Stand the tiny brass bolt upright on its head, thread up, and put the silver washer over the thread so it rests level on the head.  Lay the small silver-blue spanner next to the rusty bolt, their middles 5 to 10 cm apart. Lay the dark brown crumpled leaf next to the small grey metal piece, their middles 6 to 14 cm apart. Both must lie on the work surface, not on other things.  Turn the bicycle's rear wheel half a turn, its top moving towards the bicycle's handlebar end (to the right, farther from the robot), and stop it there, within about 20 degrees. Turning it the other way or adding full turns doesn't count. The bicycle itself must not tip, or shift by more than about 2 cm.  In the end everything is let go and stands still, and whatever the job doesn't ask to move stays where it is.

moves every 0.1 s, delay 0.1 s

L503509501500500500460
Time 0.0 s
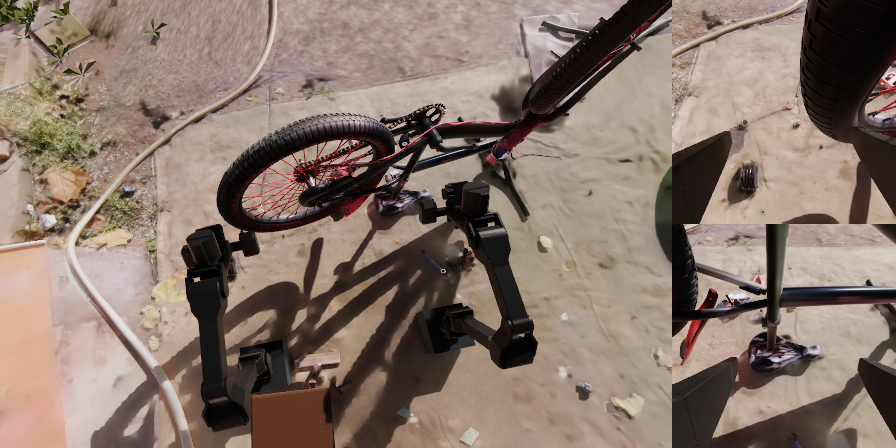C570 R578715354486565575598499519086 L424714325485566573598500520087

L506518502501500500460
L513535505501501501460
L517546506502501502470
L520556507502501501492
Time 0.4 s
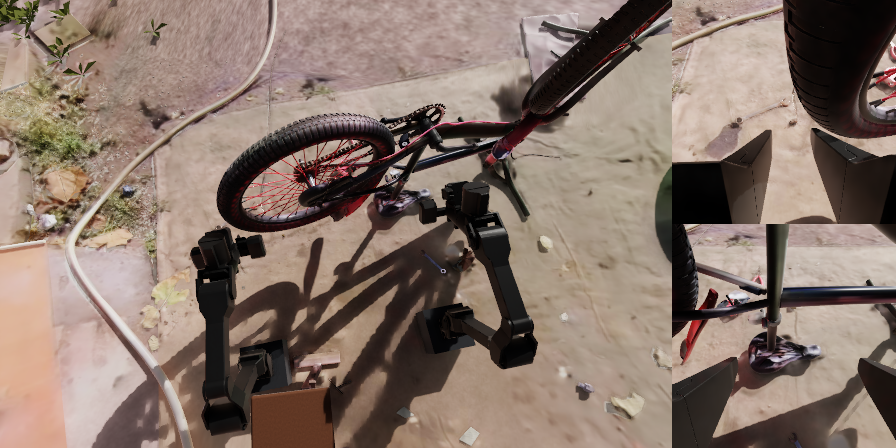C570 R578715354486565574598499519086 L428725326486566574598500519026

L522560508503501501500
L522562510503501501500
L521563512503501501500
L519562515503500501500
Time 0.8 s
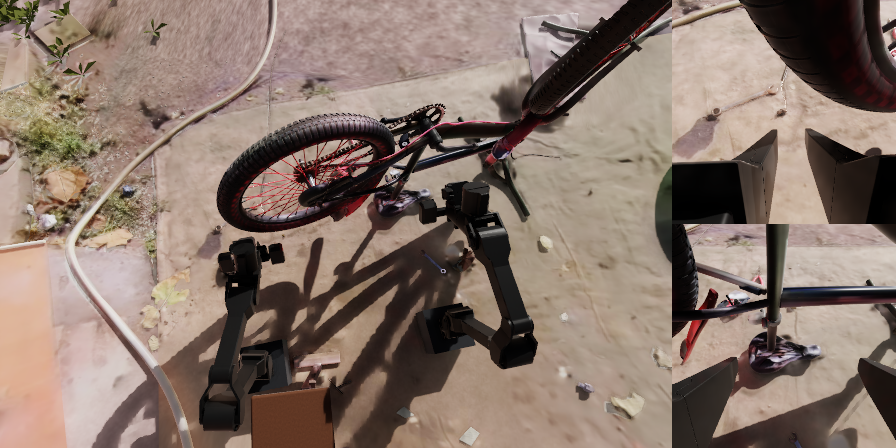C570 R578715354486565574598499519086 L437749329486563576598501517020

L519562516504499501500
L519562518504498501500
L518561520504498500500
L517560522504498500500
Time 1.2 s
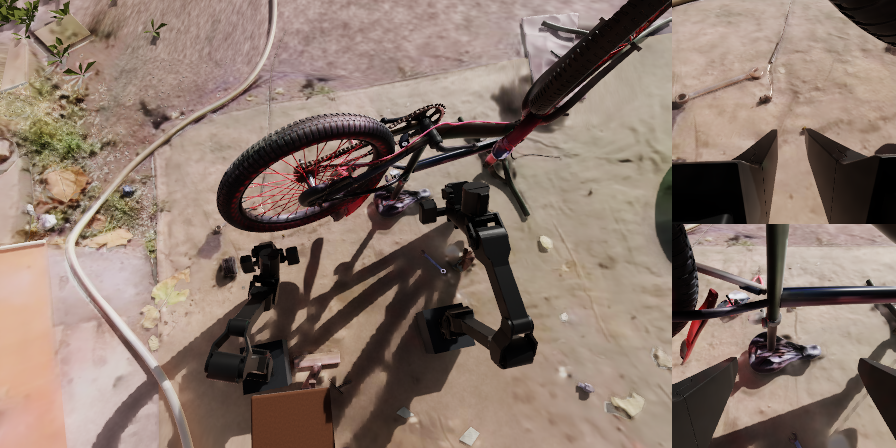C570 R578715354486565574598499519086 L445775335484559579598502519020

L516560523504498500500
L510549525503498500500
L504537527503498500500
L499524523
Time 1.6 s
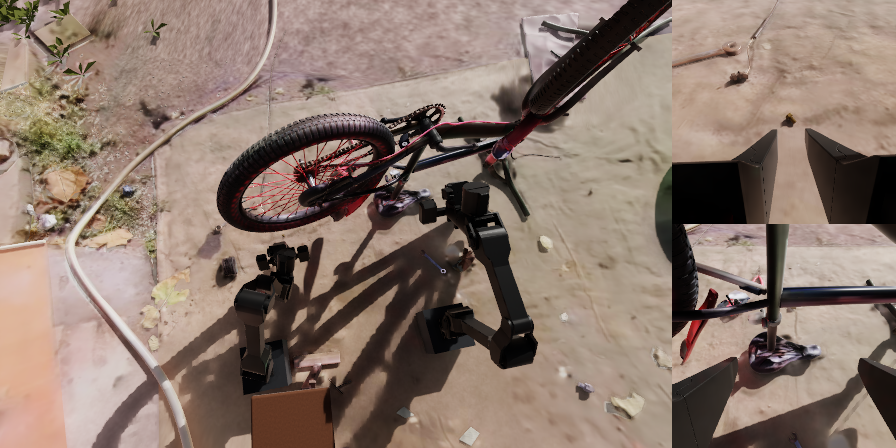C570 R578715354486565574598499519086 L450797343482556581598501521020

L497514519
L497506513
L498503508
L500500503
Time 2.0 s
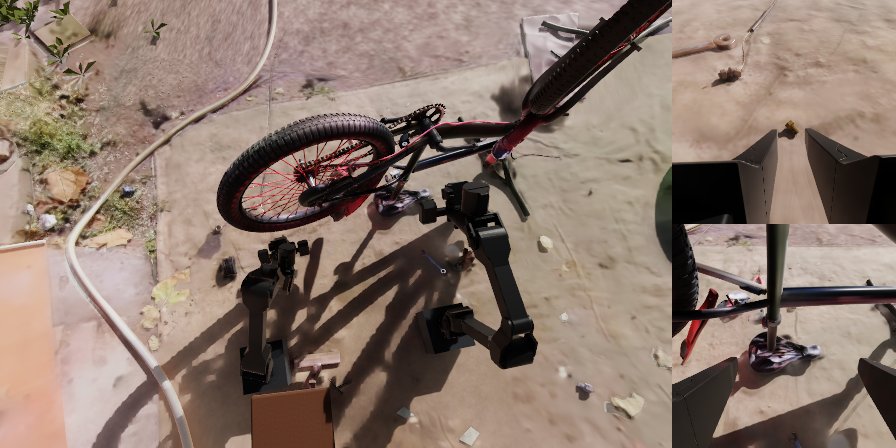C570 R578715354486565574598499519086 L449803350481555581597501523020

hold
hold
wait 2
L499503508
L499506515
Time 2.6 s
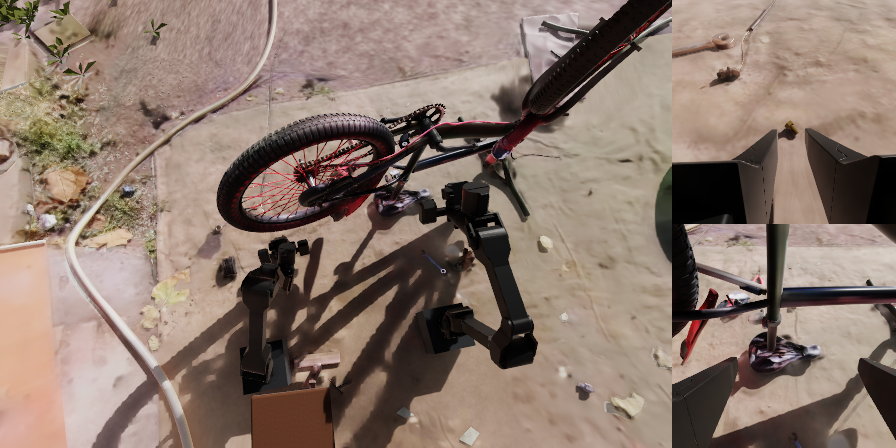C570 R578715354486565575598499519086 L449803350481555581597501522020

L498508514
L499509510
L496508504
L493505501
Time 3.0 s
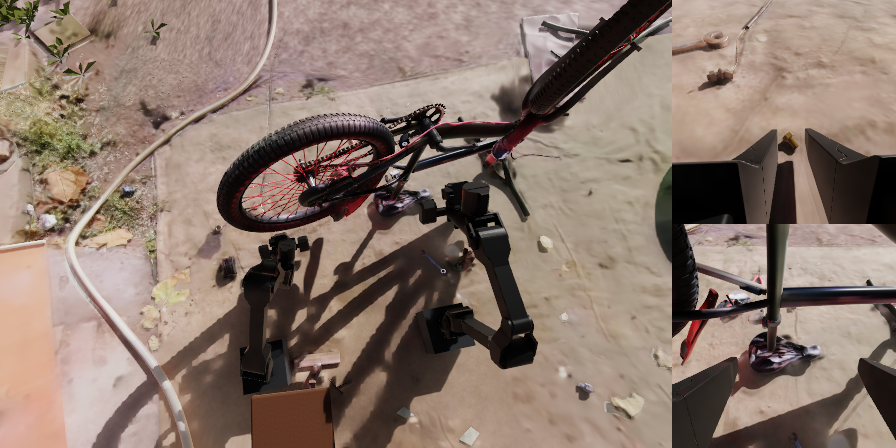C570 R578715354486565575598499519086 L448807355481555581597501522020

L489503497
L486502494
L485500494
L485500494
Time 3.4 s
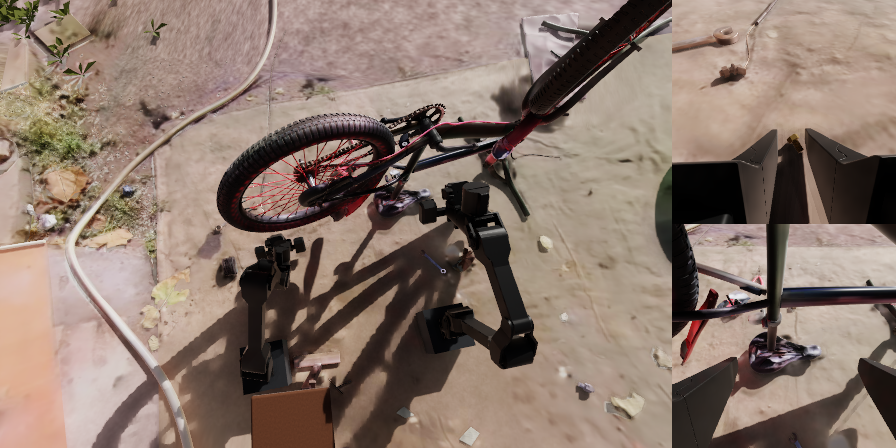C570 R578715354486565575598499519086 L444808354481555581597501522020

L489500496
L492500497
L500499499
L507500501
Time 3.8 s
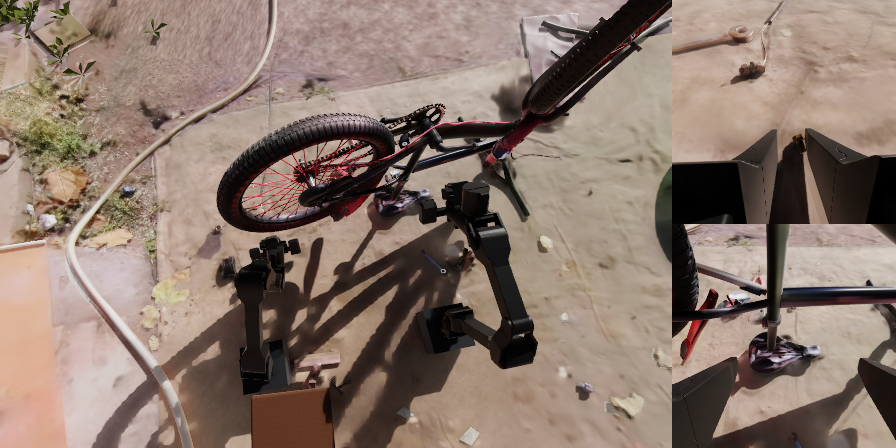C570 R578715354486565575598499519086 L440808352481555581597500523020

L506499502
hold
hold
hold
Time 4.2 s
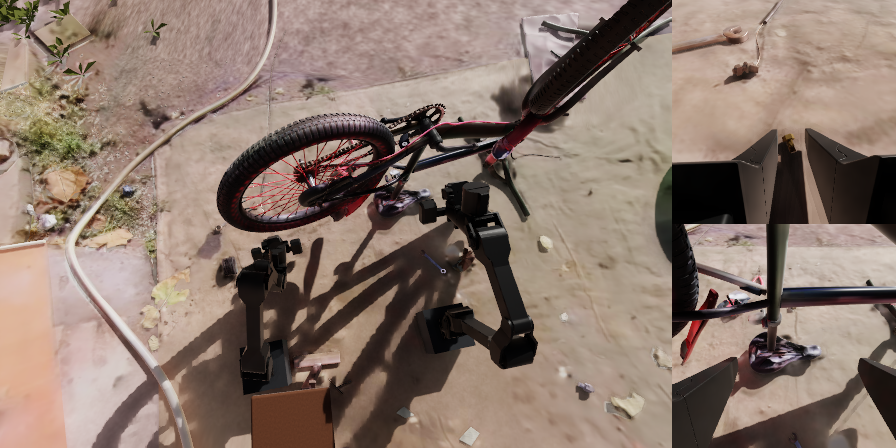C570 R578715354486565575598499519086 L441808352481555581598501522020

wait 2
L500497497501499499500
L499496494
L498499496
L497504499
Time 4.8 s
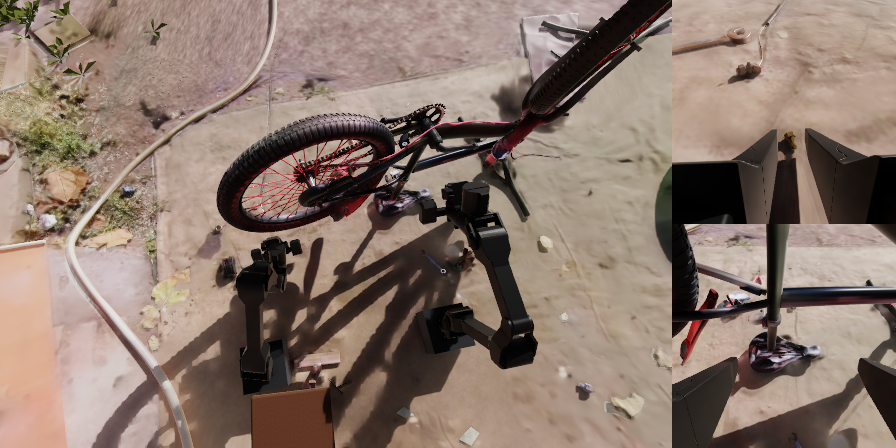C570 R578715354486565575598499519086 L441807351481555581597500523020

L494504499500499500500
L490502496
L491501496
L495501497
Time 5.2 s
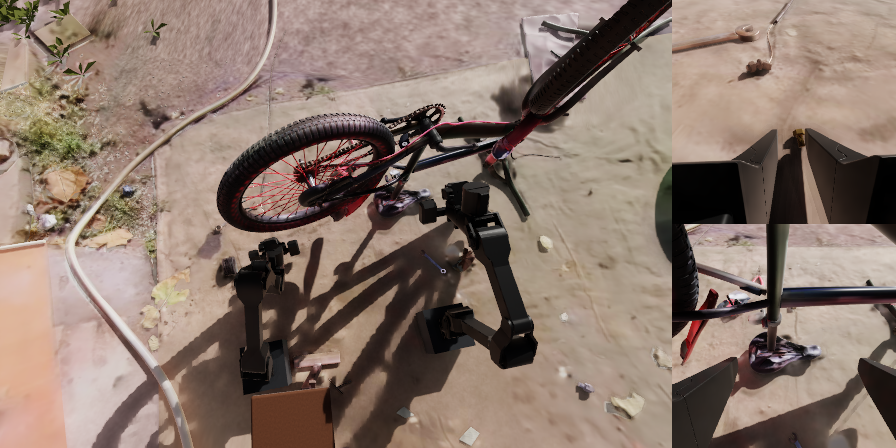C570 R578715354486565575598499519086 L438808350480555581597500525020

L503500500
L508500500
L506499501
L502500500
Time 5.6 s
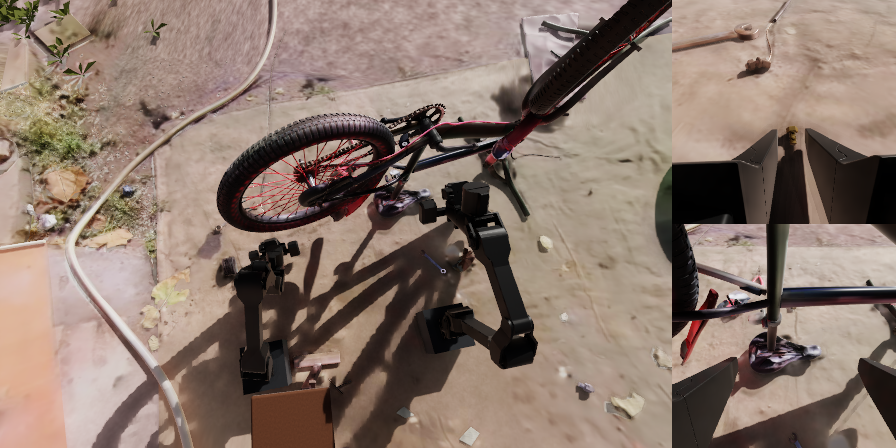C570 R578715354486565575598499519086 L439808350480555581597500524020

hold
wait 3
L500501501
L500503501500499500500
L500502501
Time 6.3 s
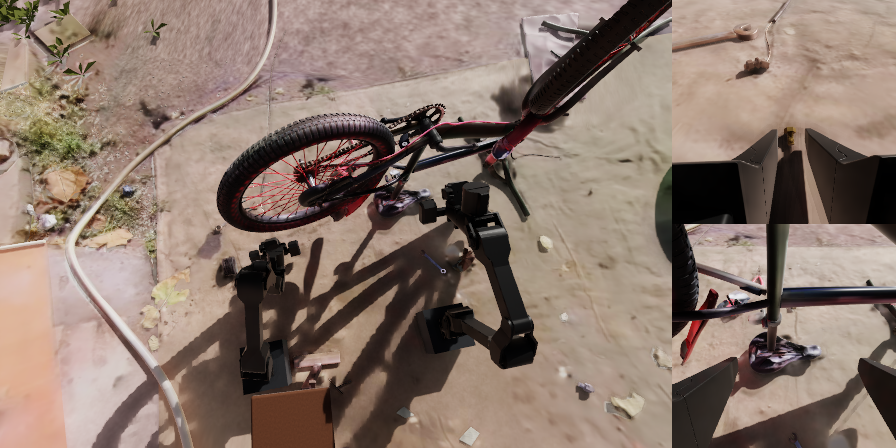C570 R578715354486565575598499519086 L439808350480555581597500524020

hold
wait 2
L499502500
L500503500
L500502499
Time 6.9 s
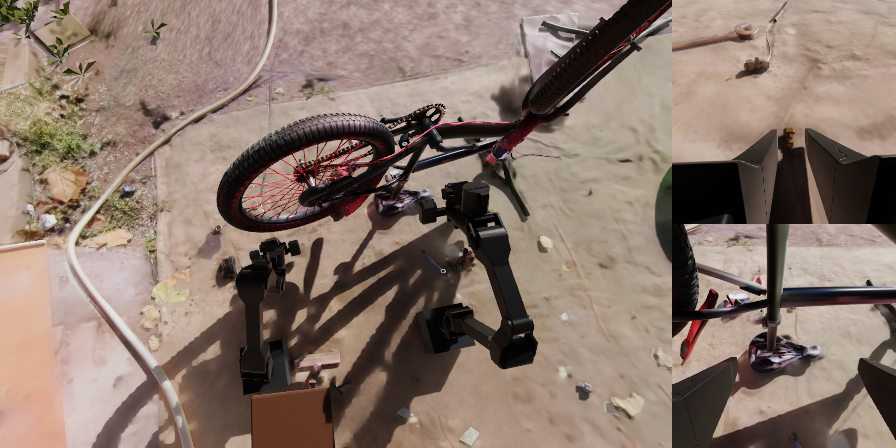C570 R578715354486565575598499519086 L439808351479554581597500525020

hold
L499502499
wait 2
L500501499499500501495
L500501499499500501495
L500501499500500500494
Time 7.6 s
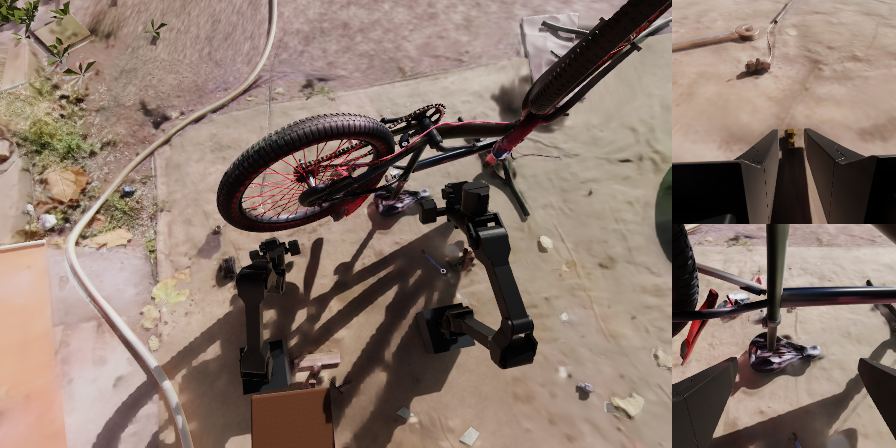C570 R578715354486565575598499519086 L439808351478554581597500526015

L501501500500501500495
L501501499499500500495
L501501499499500500495
hold
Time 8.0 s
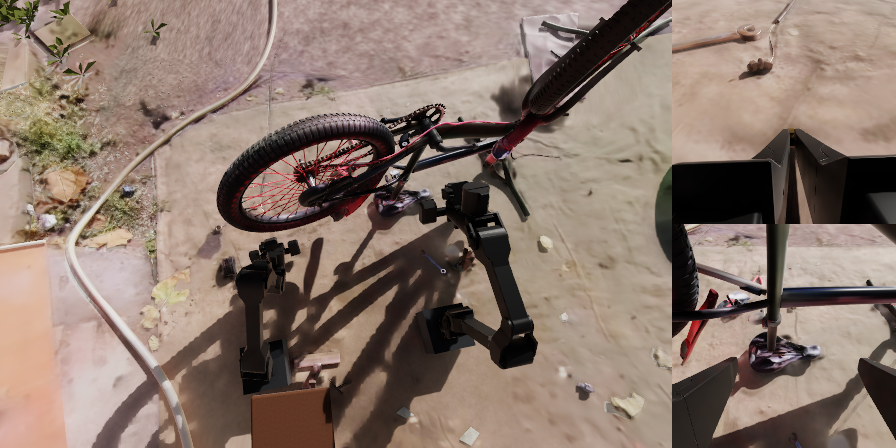C570 R578715354486565575598499519086 L439808351478554581597500526003

hold
hold
hold
L500500500500500500507
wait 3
L500492500
L500483499
L493484489493499498500
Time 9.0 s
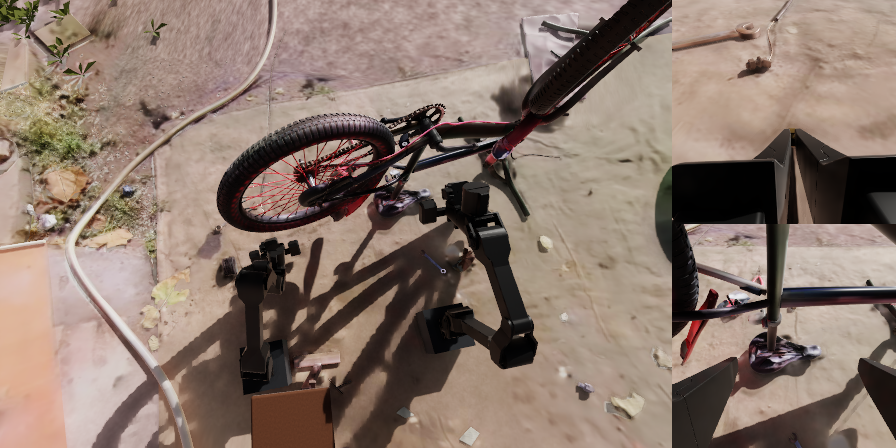C570 R578715354486565575598499519086 L439807350479555581597500525002

L485488480487498497500
L477496469479496494500
L475499463475494491500
L473500460474491488500
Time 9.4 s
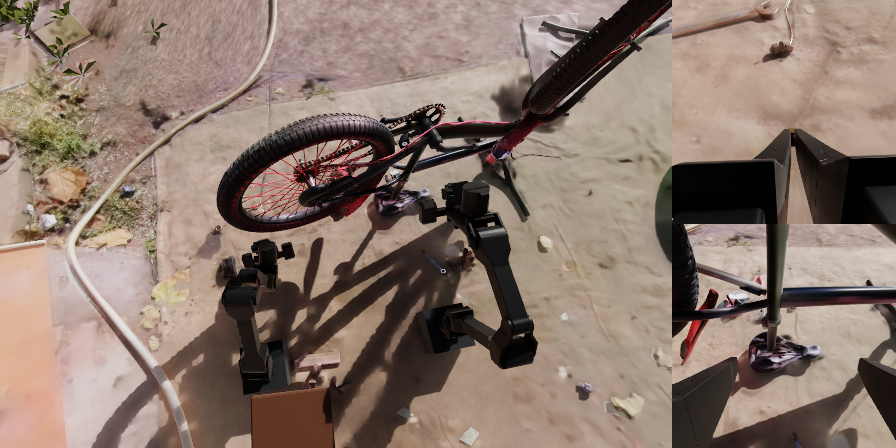C570 R578715354486565575598499519086 L433804341480573566596500528002

L473499460475489487500
L473498462475488486500
L473499463476486485500
L473498465478484484500
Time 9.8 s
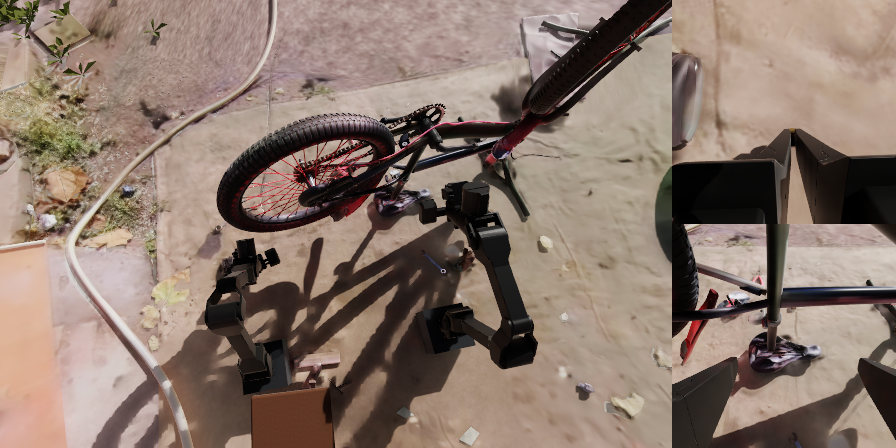C570 R578715354486565575598499519086 L423804325488594532590497543002

L473498467478482483500
L472499468479481481500
L472499469481479481500
L472499470482478480500
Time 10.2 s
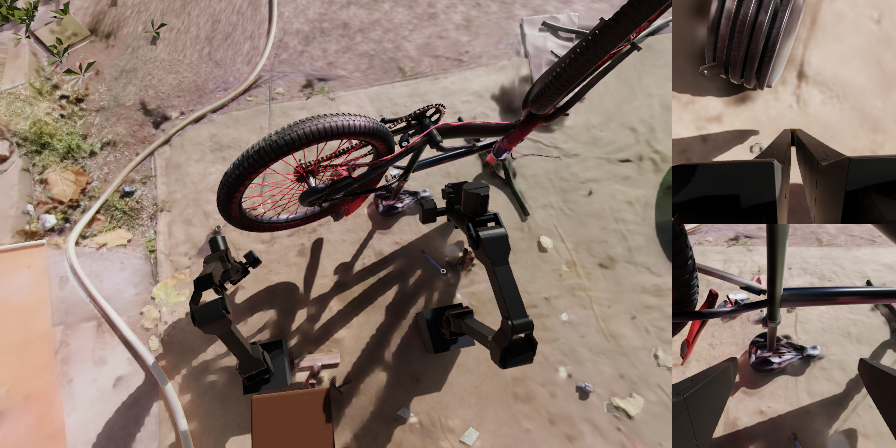C570 R578715354486565575598499519086 L412803311509600500575493566002

L473498473483477479500
L473498474485476479500
L474498473485476479500
L478498478488479482500
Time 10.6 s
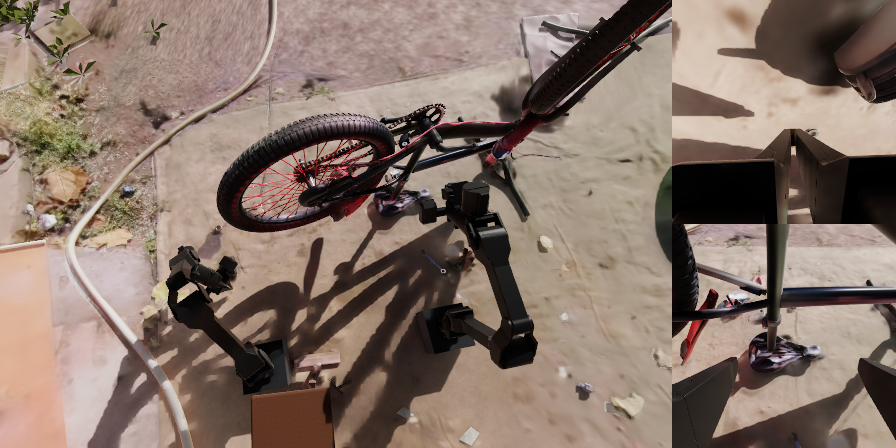C570 R578715354486565575598499519086 L401803301539591485547494588002

L481499482491482484500
L487503487494486488500
L489505491496490492500
L493510495498495497500
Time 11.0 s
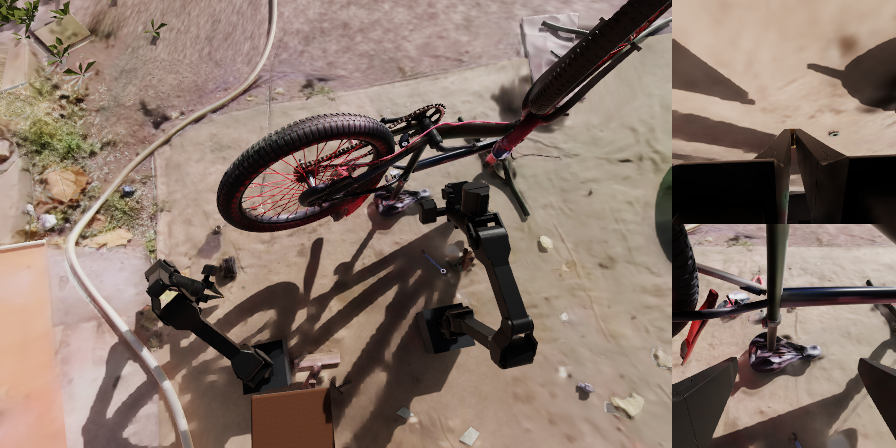C570 R578715354486565575598499519086 L395804294560579486525498597002

L496512498
L498510500
L498507501
L498503500
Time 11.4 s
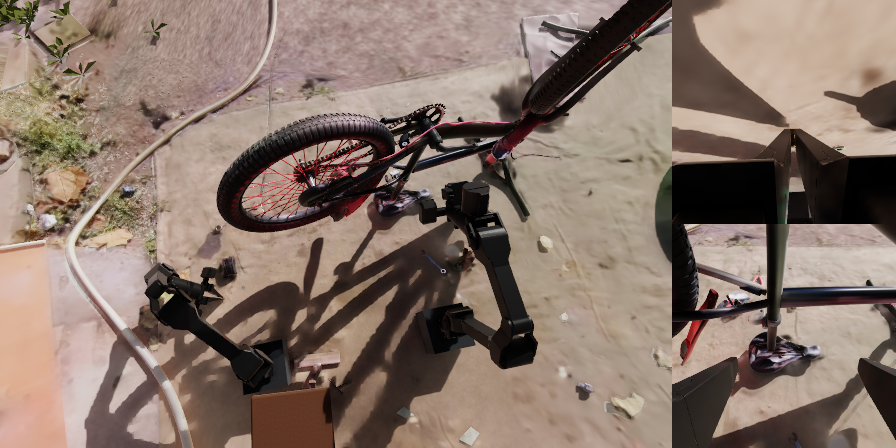C570 R578715354486565575598499519086 L394808293562577487522499598002

L498501500
L498500500500500500516
L498500500500500500516
L498500500500500501509
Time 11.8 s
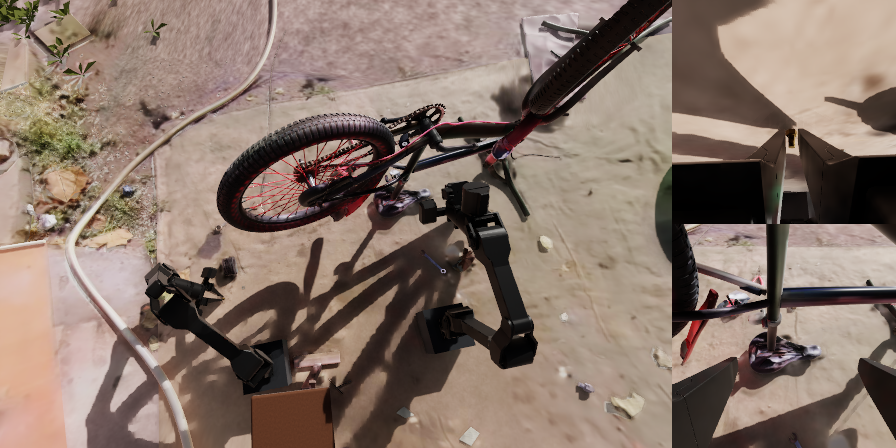C570 R578715354486565575598499519086 L394808293562577487522499598015

hold
hold
hold
hold
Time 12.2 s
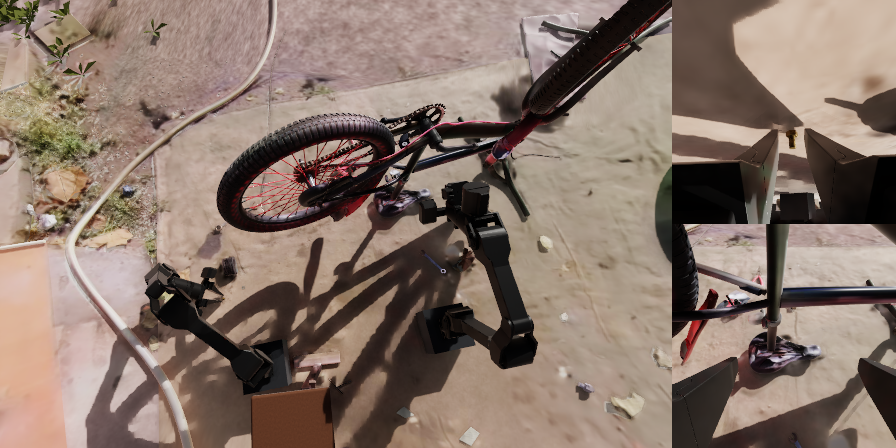C570 R578715354486565575598499519086 L394808293562577487522499598019

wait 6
L500491500
L500483500501501500500
L506486503505508506500
L511493505508514512500
L517498508513522517500
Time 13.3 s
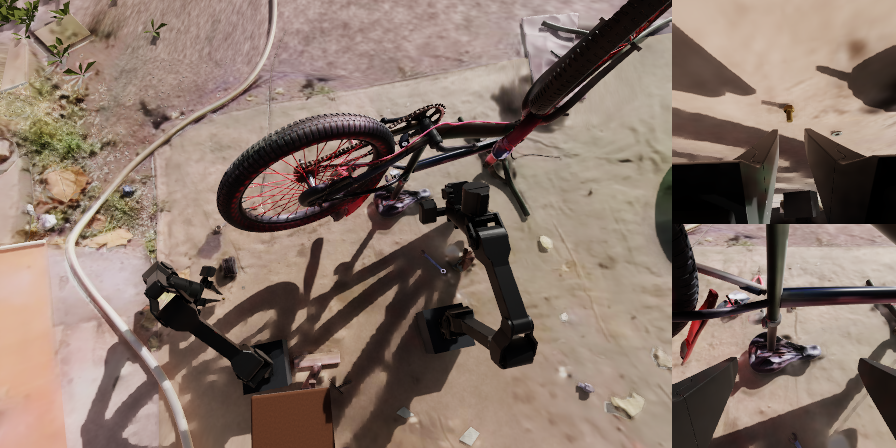C570 R578715354486565575598499519086 L395803294557581487527497596019

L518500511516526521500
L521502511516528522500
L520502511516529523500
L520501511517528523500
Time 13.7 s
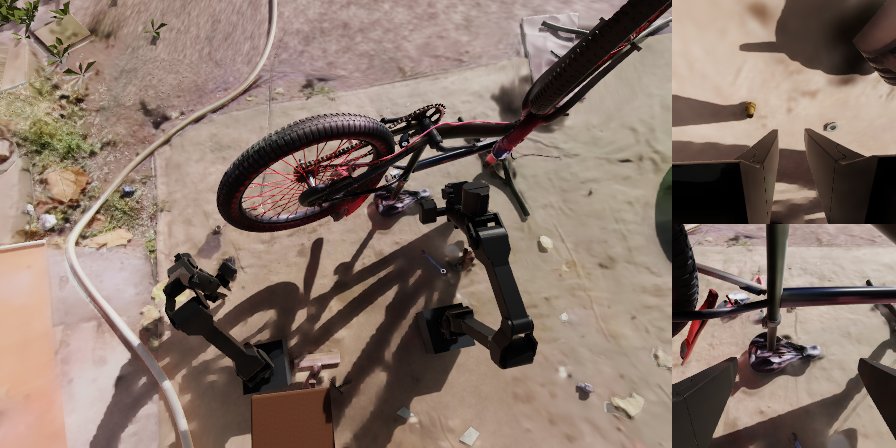C570 R578715354486565575598499519086 L402803298528596491561489578019

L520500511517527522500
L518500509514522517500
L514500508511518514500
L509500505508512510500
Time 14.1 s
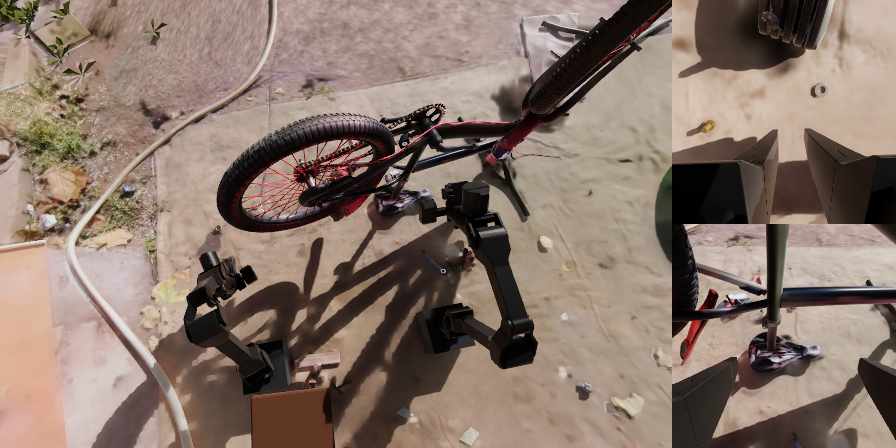C570 R578715354486565575598499519086 L410803302501600508586495550019

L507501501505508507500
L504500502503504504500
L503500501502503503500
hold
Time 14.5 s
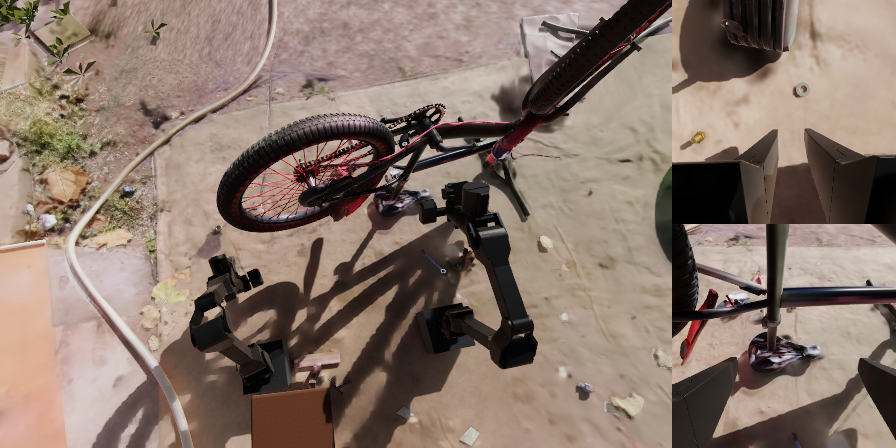C570 R578715354486565575598499519086 L412803303494599516591499541019

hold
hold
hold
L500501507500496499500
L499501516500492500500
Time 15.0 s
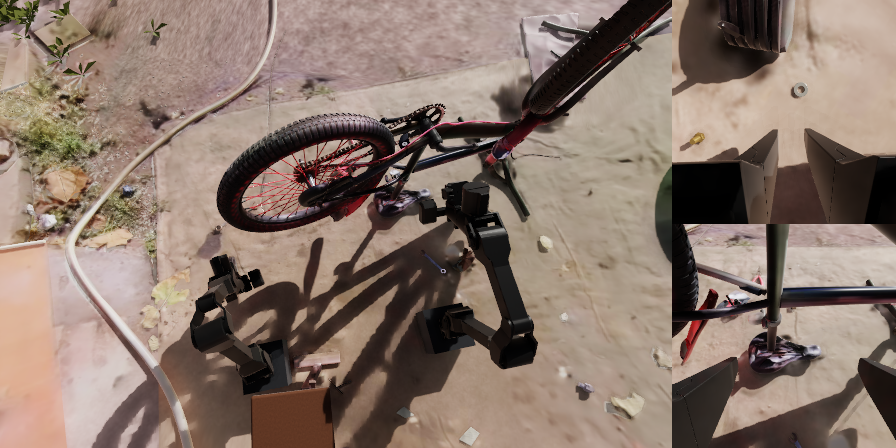C570 R578715354486565575598499519086 L413803303493598516591500540019

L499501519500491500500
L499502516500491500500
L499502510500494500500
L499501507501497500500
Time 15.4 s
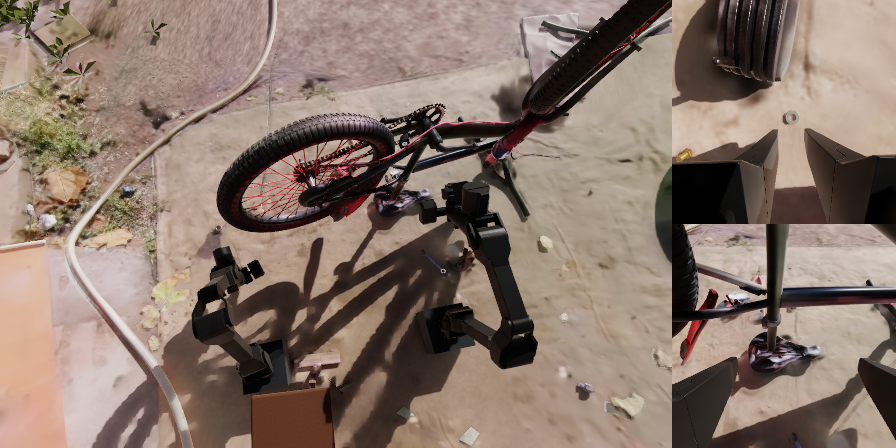C570 R578715354486565575598499519086 L412804310491598515586500551019

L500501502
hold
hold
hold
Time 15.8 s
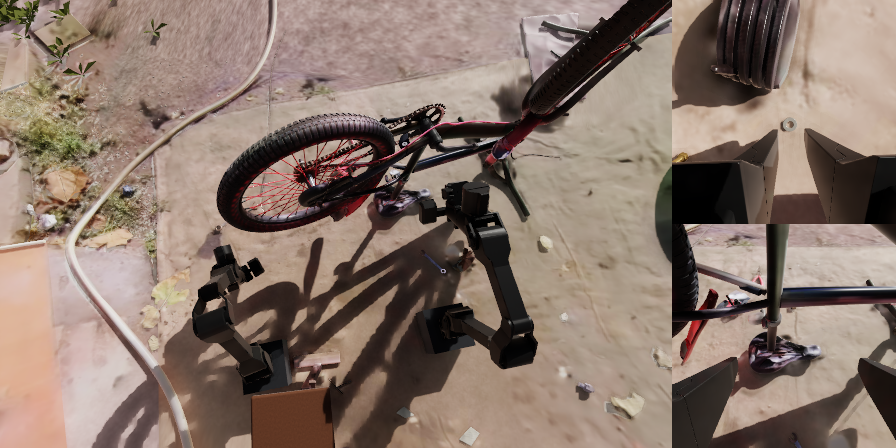C570 R578715354486565575598499519086 L412804311491598516585500552019

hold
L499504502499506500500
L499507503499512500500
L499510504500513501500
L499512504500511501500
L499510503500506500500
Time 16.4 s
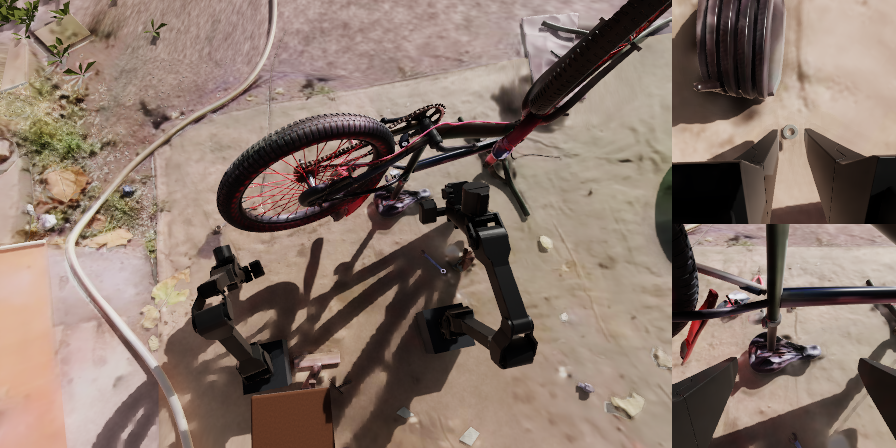C570 R578715354486565575598499519086 L412807312492598516592501540019

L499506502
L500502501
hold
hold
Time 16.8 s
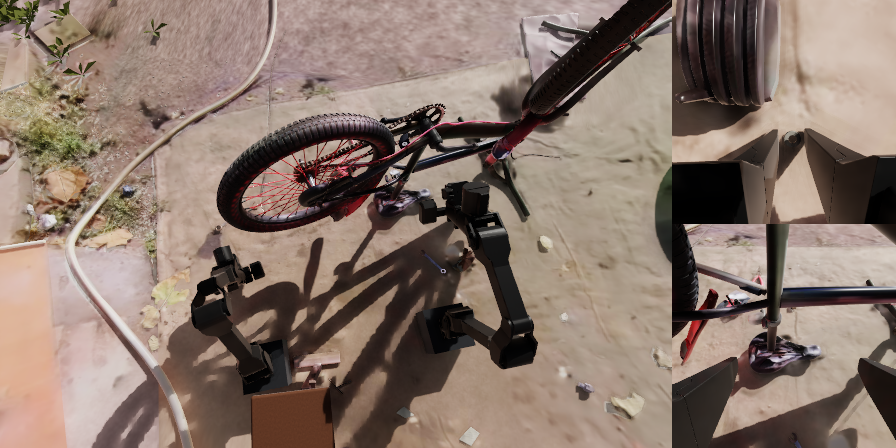C570 R578715354486565575598499519086 L411809312493598516593500536019

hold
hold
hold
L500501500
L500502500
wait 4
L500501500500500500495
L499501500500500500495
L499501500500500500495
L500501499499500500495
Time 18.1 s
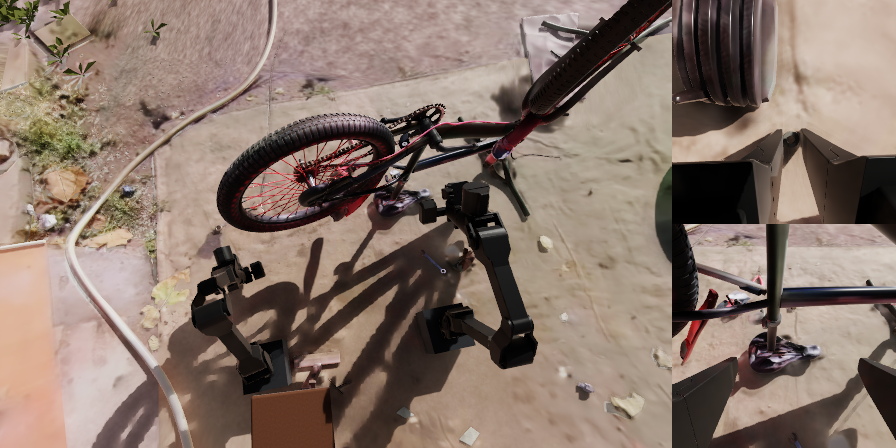C570 R578715354486565575598499519086 L412809312494598517593500536012

L500501500500499500495
L500501501500500500495
L500502499499500500495
L499501500500500500495
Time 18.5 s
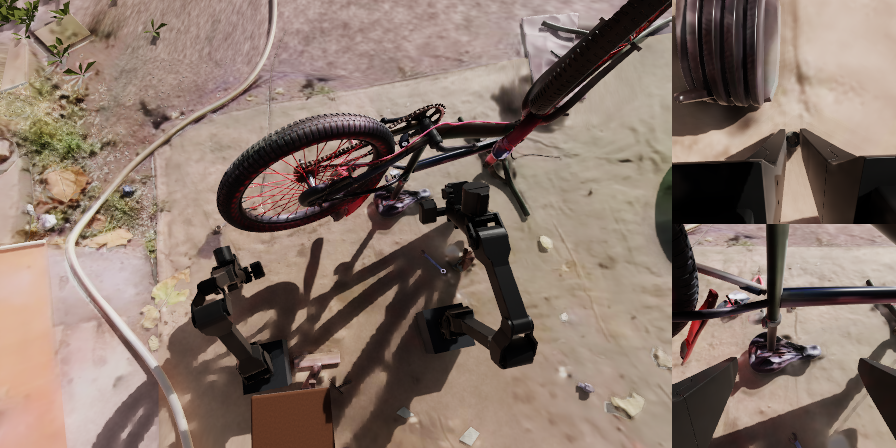C570 R578715354486565575598499519086 L411809312493598517593500537008

L500501500500500500495
L501501499500500500495
L500501500500500500507
hold
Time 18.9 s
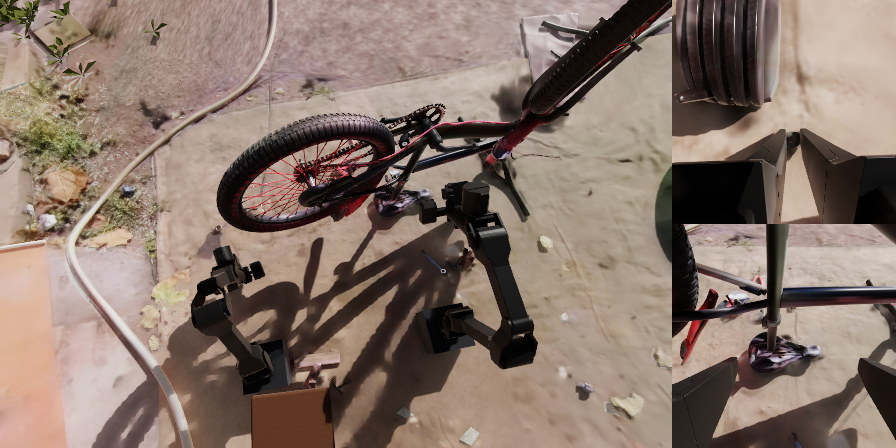C570 R578715354486565575598499519086 L411809312493598517593500537008

hold
hold
L500493498
L501486496
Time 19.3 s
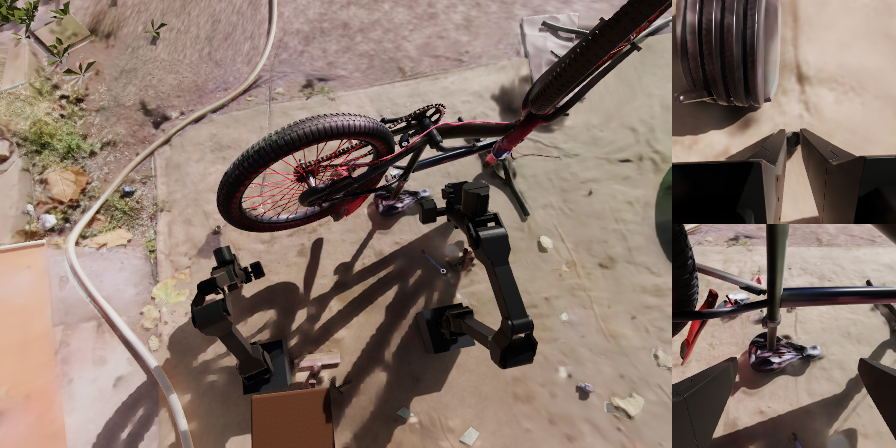C570 R578715354486565575598499519086 L411809312493598517593500537008

L494486487
L487489479500501501500
L477496468
L472500462
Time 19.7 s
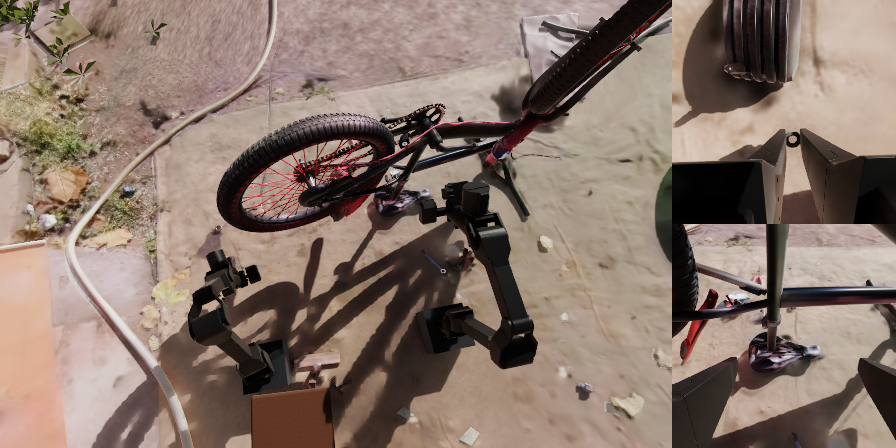C570 R578715354486565575598499519086 L408805306493598516593500537008

L473501466
L478500472499500501500
L486500481
L489500486
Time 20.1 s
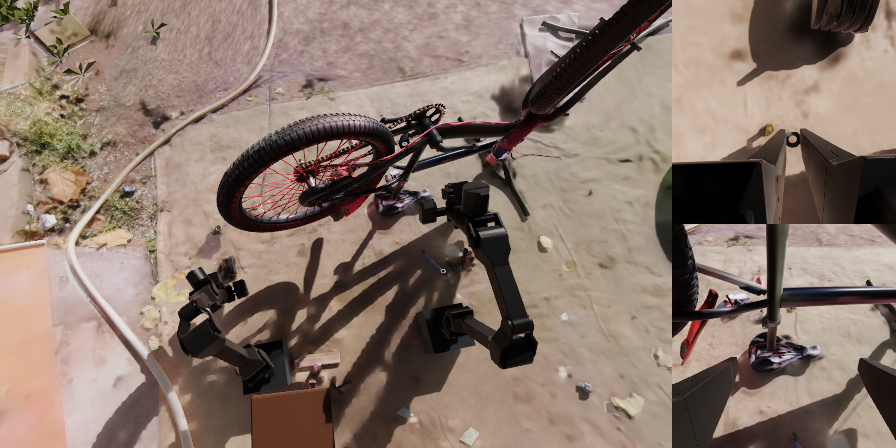C570 R578715354486565575598499519086 L398805294493598516593501536008

L494500492
L496500496
L498500499
hold
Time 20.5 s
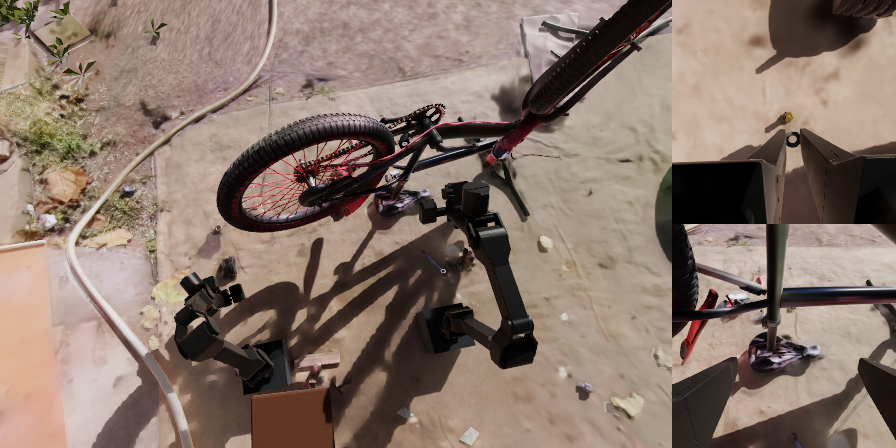C570 R578715354486565575598499519086 L396805291493598516593501536008

hold
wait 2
L498499504
L496499510
L496501509
